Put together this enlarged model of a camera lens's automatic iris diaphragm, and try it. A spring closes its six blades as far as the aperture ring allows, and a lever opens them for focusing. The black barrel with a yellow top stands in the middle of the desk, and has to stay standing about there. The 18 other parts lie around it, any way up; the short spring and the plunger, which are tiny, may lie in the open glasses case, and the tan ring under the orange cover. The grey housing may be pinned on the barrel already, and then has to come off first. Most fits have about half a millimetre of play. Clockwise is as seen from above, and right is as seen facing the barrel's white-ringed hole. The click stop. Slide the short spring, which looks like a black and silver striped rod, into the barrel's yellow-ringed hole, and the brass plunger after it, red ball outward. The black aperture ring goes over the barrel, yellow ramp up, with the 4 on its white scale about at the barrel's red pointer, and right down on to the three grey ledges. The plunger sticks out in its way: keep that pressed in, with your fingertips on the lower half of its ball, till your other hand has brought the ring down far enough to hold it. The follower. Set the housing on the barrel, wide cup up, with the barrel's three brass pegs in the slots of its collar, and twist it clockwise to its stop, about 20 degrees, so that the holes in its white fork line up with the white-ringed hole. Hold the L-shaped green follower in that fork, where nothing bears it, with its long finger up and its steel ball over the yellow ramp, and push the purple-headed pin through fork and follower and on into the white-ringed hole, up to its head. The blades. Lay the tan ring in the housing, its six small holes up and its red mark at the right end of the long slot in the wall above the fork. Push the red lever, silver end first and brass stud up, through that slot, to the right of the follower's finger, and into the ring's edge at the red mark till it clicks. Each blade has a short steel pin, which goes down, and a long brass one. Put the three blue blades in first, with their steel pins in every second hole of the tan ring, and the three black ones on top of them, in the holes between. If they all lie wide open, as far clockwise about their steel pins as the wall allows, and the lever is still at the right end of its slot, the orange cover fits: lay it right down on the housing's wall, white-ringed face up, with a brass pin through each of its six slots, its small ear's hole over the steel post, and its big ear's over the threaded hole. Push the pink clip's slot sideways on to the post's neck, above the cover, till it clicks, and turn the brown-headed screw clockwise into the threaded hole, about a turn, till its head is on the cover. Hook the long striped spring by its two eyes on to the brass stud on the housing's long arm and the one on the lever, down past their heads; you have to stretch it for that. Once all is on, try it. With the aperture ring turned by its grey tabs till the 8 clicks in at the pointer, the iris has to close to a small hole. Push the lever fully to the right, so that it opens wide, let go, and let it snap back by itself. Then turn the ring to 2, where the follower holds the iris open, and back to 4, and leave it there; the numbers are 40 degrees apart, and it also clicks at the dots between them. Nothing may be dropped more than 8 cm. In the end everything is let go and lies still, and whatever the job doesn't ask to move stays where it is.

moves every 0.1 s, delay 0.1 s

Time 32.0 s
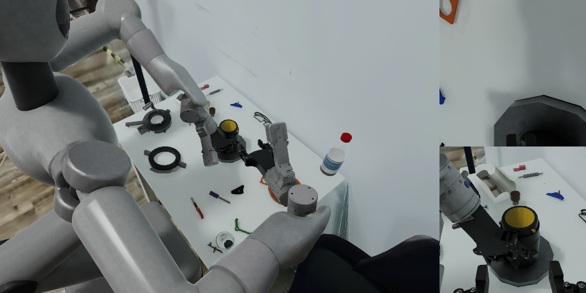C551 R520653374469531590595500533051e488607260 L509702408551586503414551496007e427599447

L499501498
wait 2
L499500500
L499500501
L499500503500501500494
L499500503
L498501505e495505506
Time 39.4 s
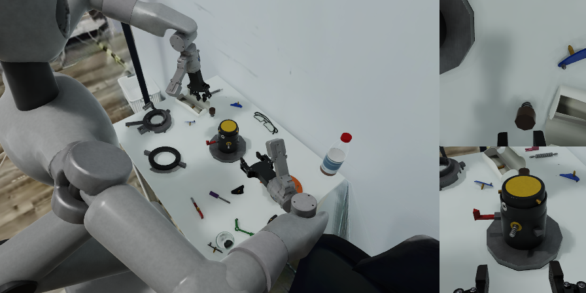C551 R522674378461531587591501541051e497617271 L481683459517599496413517547021e399585465

L492507519501503503500
L491510520501503503500
L489514526501506505500
L487517531502506506500e502519504
L493510518502504503500e499515504
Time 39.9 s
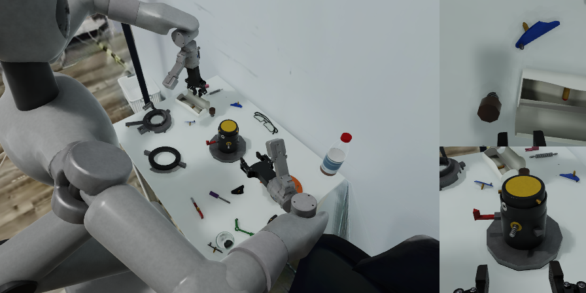C551 R522674378461531587591501541051e497617271 L475689472509600498418508556021e400589466

L495513514500503502500
L493518519501505503500
L491522521501505503500
L493515514500503502500
L496515508500501502500
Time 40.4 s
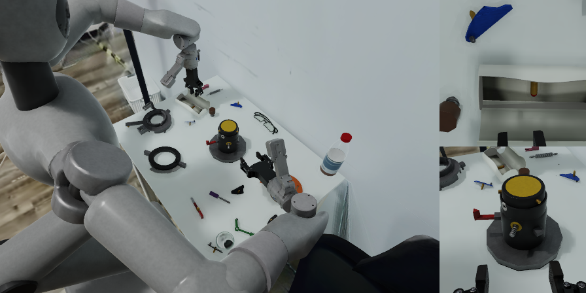C551 R522674378461531587591501541051e497617271 L471697482503600499422503563021e401597467

L499516506
L498517504501501501500
L498514504
L498511502500501501500
L498508502
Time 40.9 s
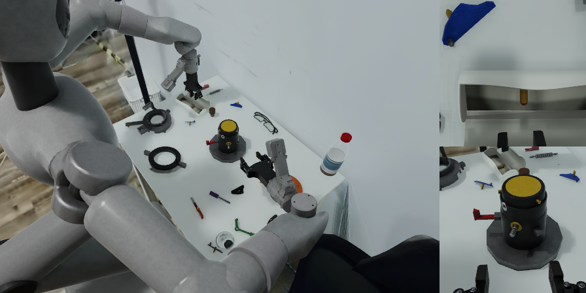C551 R522674378461531587591501541051e497617271 L470704485502600500423501564021e403601466

Re502495502 L499507502
Re502495502 L499507502
R503496501 L499507502500501501500
R503496501 L499506502
R502498501 L500505501
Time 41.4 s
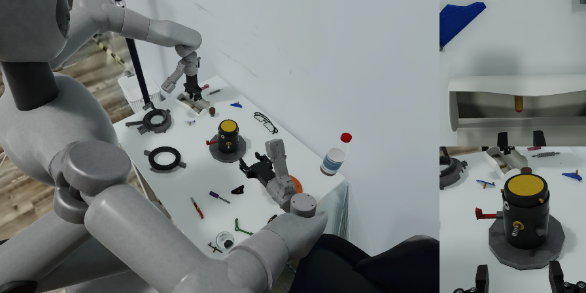C551 R521674378460531586591501542051e497616272 L470707486501600500424501565021e404604466

R502499500 L500503500
R502499500
R502498500
R502498500
R502499500
R502499500
R502498500
R501498501
R501498501
R501498500
R501498500
R502499500
R502499500
R501498500 L499509500
R501498501 L498517499
L497515498
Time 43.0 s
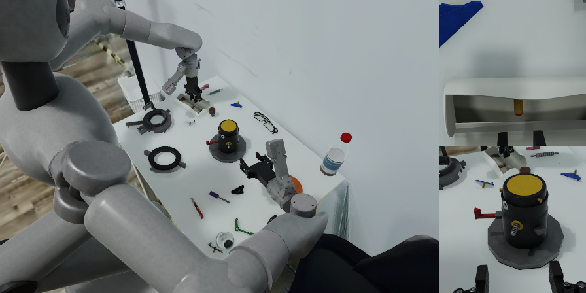C551 R522674378460531586591501541051e497616272 L469710486501600500424501565021e405605465

L498512498
L500511499
L499510499
L499508500
L499505500
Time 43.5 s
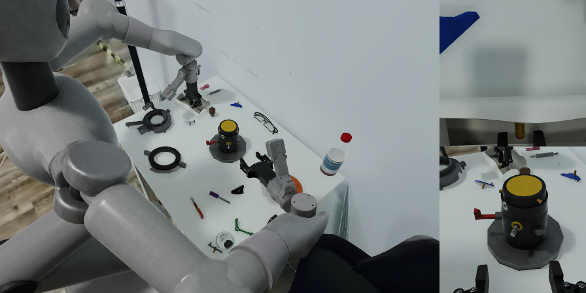C551 R522674378460531586591501541051e497616272 L469716486501600500424501565021e406609465

L500505499501500500493e497506501
L500505500501500500493e498507501
L502506497499499499495
L502503499
L502501499
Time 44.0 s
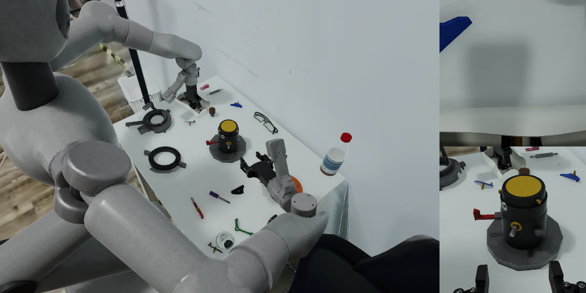C551 R522674378461531587591501541051e497616272 L468720486500600501424499565015e406612465

L503500499
L503500499
L502500498
L502500498
L502500498
L502500498
L502500498
L502500498
L501500498
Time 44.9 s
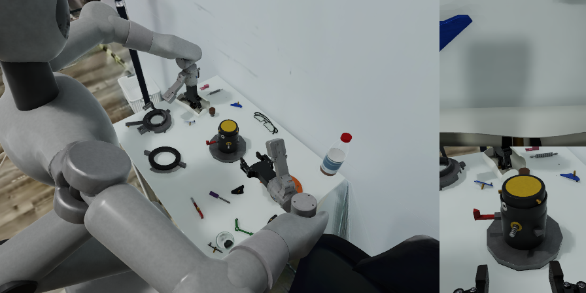C551 R522674378461531587591501541051e497616272 L468720486501600501424500565014e406612464

L501500498
hold
hold
L501499498
L501499498
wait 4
L500499500500500500487
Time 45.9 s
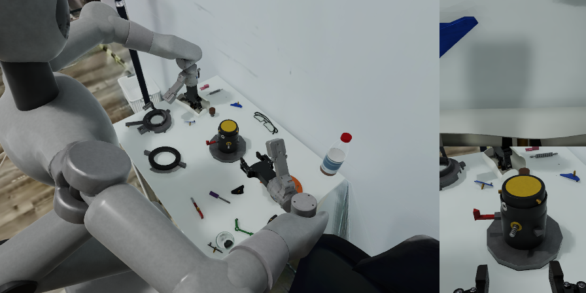C551 R522674378461531587591501541051e497616272 L469720485501600501424500565014e406612464

L500499500500500500487
L500499501500500500494
L500499502500500500494
L500499502500500500494
hold
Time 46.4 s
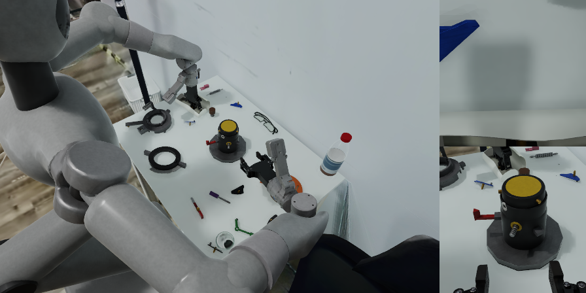C551 R522674378461531587591501541051e497616272 L469720485501600500424500565008e406612465

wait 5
L500490500
L500480500
L497465499
L493455496501501500494
L488449493503504501494
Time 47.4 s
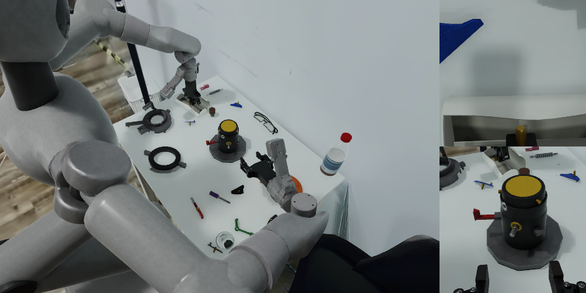C551 R522674378461531587591501541051e497616272 L467710484500600500424500565008e403605466

L484447490505507502494
L484453490507511503494
L484460492509513504494
L486469492510515504494e487478499
L489474494510515504494
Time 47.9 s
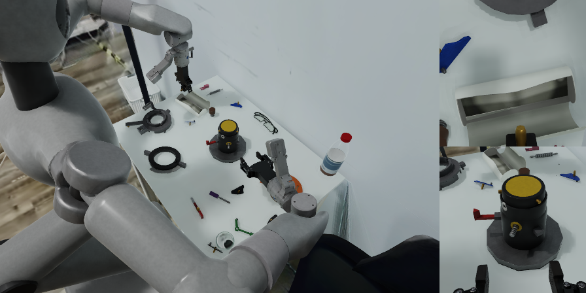C551 R522674378461531587591501541051e497616272 L461686479497599512437488577008e393589468

L494479493510515504494
L498482495510516503494
L500486494509517503494
L501487494509516503494e504484493
L504488492509516502494e506483492
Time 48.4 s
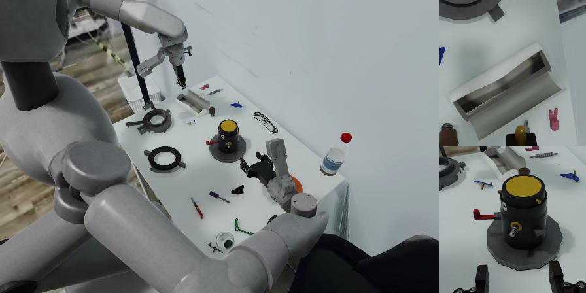C551 R522674378461531587591501541051e497616272 L460676476498595531463471588008e392582467

L504489493510516502494
L506491491509516502494
L509492490509517502494
L513493488509517501494
L514493486508517500494
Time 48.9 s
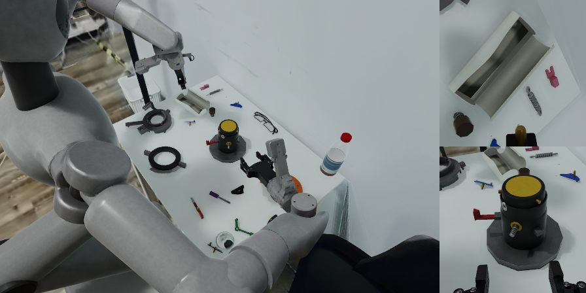C551 R522674378461531587591501541051e497616272 L464671472507588546491454589008e395577464

L515494485507517500494e509492492
L515496483507517500494e510491491
L514496484508517500494
L514499482508517500494
L516499479507517499494
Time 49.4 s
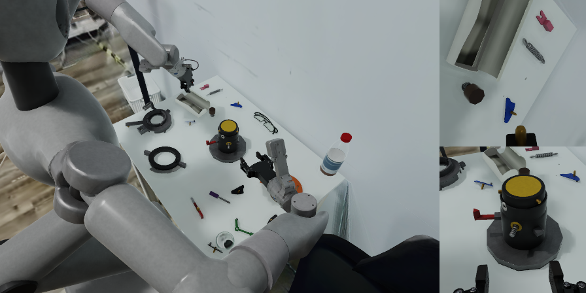C551 R522674378461531587591501541051e497616272 L473668464524581554517442579008e399575461

L517500476506517499494
L518501474506517499494e513497491
L518501473506518499494e515495489
L517502474506517498494
L516504474506517498494
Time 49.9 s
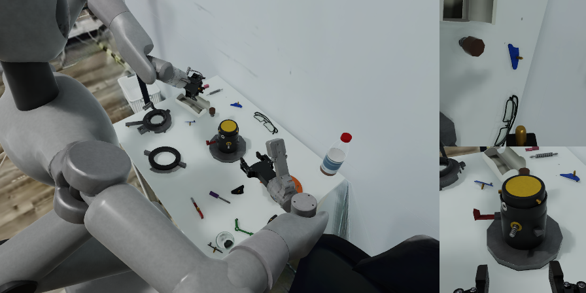C551 R522674378461531587591501541051e497616272 L484666451545573552538432563008e405574457

L515507470506517499494
L514507469505517498494
L508506481502510499494
L505508482502509500494e511498491
L511508474504513498494e515500488
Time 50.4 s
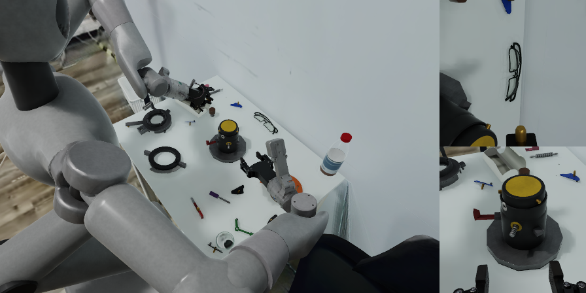C551 R522674378461531587591501541051e497616272 L492667438561566544549425545008e411576454

L507507480504510499494
L506510479503510499494
L510510473503514497494
L506511478502511499494
L505513479503510499494
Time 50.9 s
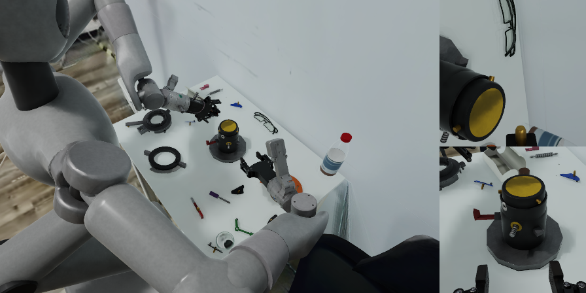C551 R522674378461531587591501541051e497616272 L498670424573560532553420529008e418578450

L508515474503512497494e512521499
L506515477502510498494e508523503
L505518477501509499494
L508518473502512497494
L505522476502512498494e509525499
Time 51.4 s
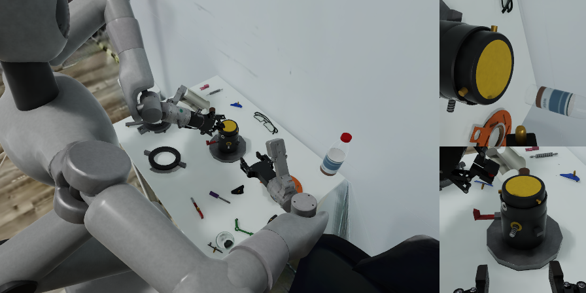C551 R522674378461531587591501541051e497616272 L503676411582555519553416515008e423586448

L505527482502509499494e507532503
L506533485500507499494
L506533485500508499494
L502524493501505500494
L502520500e497526506
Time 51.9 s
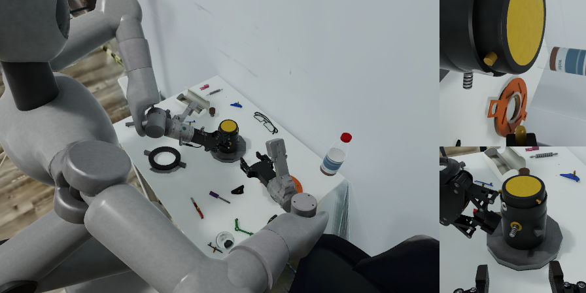C551 R522674378461531587591501541051e497616272 L507688401586551505551414504008e428598446

L503520502501501500494e494530510
L502520502
L502515501499501500494
L502512500
L500513503e497514503
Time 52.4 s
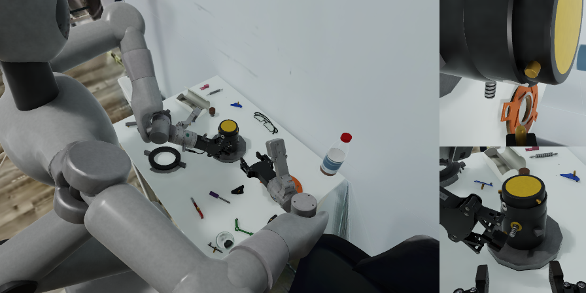C551 R522674378461531587591501541051e497616272 L509695400587550503550413503008e428607447

L500510501e496514504
L500509502
L501507501
L501507500500501500494
L500506500
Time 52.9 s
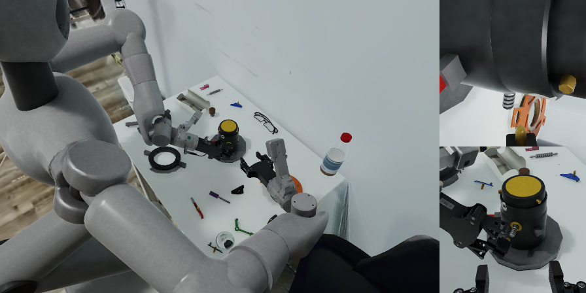C551 R522674378461531587591501541051e497616272 L510699401587550503550413502008e427611447

L498506502
L498504501
L498503501
L498503501
L498503501
L498503501
L499502501
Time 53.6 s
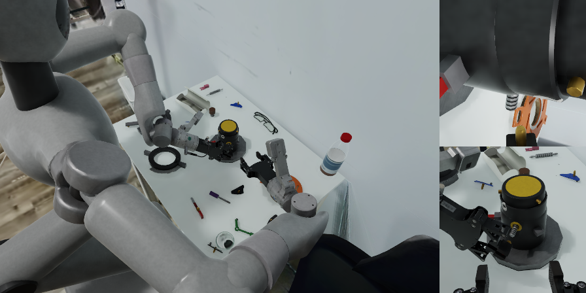C551 R522674378461531587591501541051e497616272 L510700401587550503550413502008e427612447

hold
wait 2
L499502503
L499502505500501500494
L499502506
L500501508500501500494
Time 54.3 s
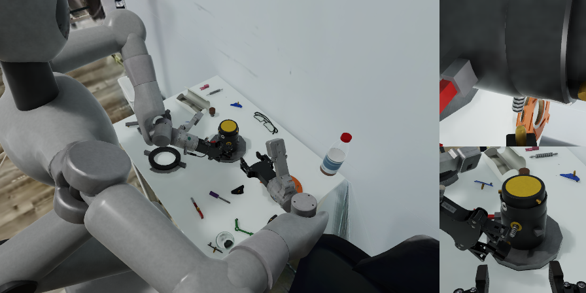C551 R522674378461531587591501541051e497616272 L509701401586550502550414502007e427612447

L500501508
L500500508500500500494
L500500504
L500500503
L500500502
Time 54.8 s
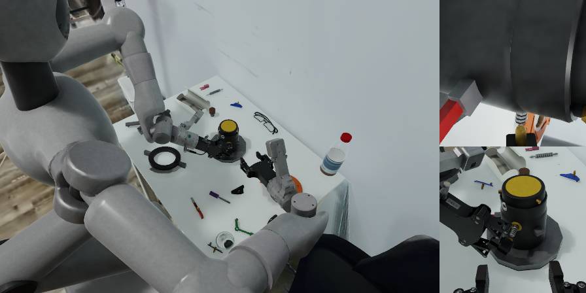C551 R522674378461531587591501541051e497616272 L509702403586551500551414501007e426611449

L500500502
L500499502
L500499502
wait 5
L500500502
L501500505
L501499506
L501498506
L501498506
